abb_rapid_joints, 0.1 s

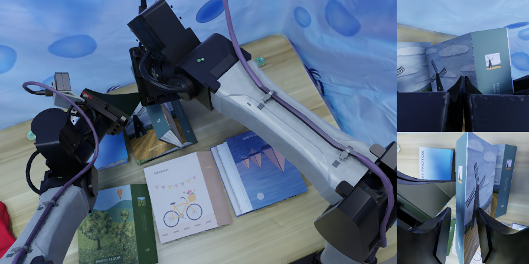R joints 23 111 104 -45 -4 28, 438 -14 190, 53 29 -80, 3 -94 -33, 35. L joints -11 110 58 36 33 -57, 465 21 149, 69 -69 -23, -14 -44 89, 0. Camera 149 -2 762, 30 -11 -95, -38 -93 -1
T_ROB_R: MoveAbsJ [23.0,111.3,103.8,-45.4,-3.8,28.3], vmax, fine, tool0;
T_ROB_R: g_MoveTo 35.4;
T_ROB_L: MoveAbsJ [-10.9,110.2,58.2,36.1,32.9,-57.1], vmax, fine, tool0;
T_ROB_L: g_MoveTo 0.0;

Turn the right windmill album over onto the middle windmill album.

T_ROB_R: MoveAbsJ [22.3,109.6,95.8,-31.2,-11.7,36.6], vmax, fine, tool0;
T_ROB_R: g_MoveTo 66.9;
T_ROB_L: MoveAbsJ [-9.4,113.6,58.0,37.4,36.9,-56.3], vmax, fine, tool0;
